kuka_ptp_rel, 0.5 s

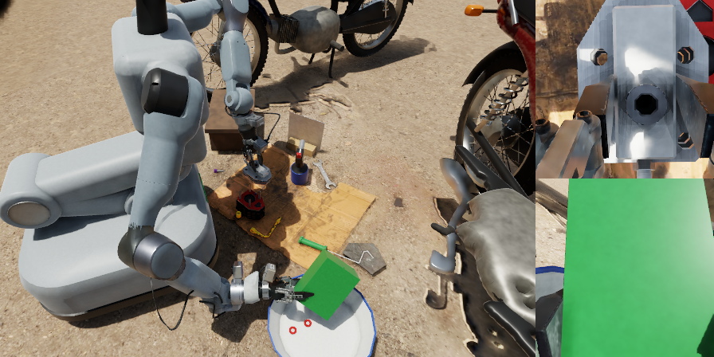R joints -90 56 3 59 -13 42 70, 263 -483 165, 94 -34 6, -31 -74 59, 74. L joints -25 -58 111 -119 -96 21 -30, 278 54 200, 13 -25 -96, -89 -46 0, 36. Camera -20 -871 1109, 24 66 -71, 94 -35 0

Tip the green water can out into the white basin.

R: PTP_REL {A1 -1.06, A2 -1.25, A3 0.06, A4 1.73, A5 -0.60, A6 -3.30, A7 -1.01}
R: GRIP(32.3)
L: PTP_REL {A1 0.02, A2 -0.01, A3 0.00, A4 0.03, A5 -0.06, A6 0.00, A7 -0.06}
L: GRIP(0.0)
